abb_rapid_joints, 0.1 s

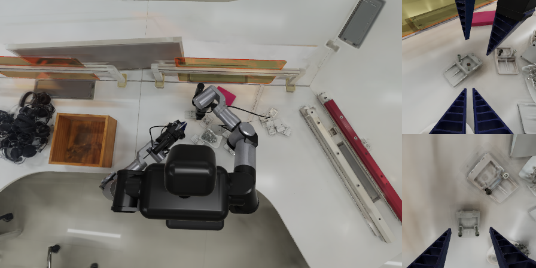R joints -65 -19 48 -59 -60 80 42, 425 -22 62, -2 11 -99, -100 -3 1, 60. L joints -1 33 -39 -105 2 17 72, 361 52 46, 70 -54 -47, -61 -79 0, 11. Camera 65 -55 1385, 17 1 -99, 3 -100 0
T_ROB_R: MoveAbsJ [-65.0,-19.4,48.3,-58.7,-59.8,80.0,42.3], vmax, fine, tool0;
T_ROB_R: g_MoveTo 60.0;
T_ROB_L: MoveAbsJ [-0.6,33.2,-39.1,-104.7,2.2,17.2,71.6], vmax, fine, tool0;
T_ROB_L: g_MoveTo 11.5;

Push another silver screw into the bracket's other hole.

T_ROB_R: MoveAbsJ [-65.2,-19.3,48.0,-59.1,-60.1,79.9,42.3], vmax, fine, tool0;
T_ROB_R: g_MoveTo 60.3;
T_ROB_L: MoveAbsJ [-0.5,33.3,-39.1,-104.7,2.2,17.2,71.6], vmax, fine, tool0;
T_ROB_L: g_MoveTo 10.1;
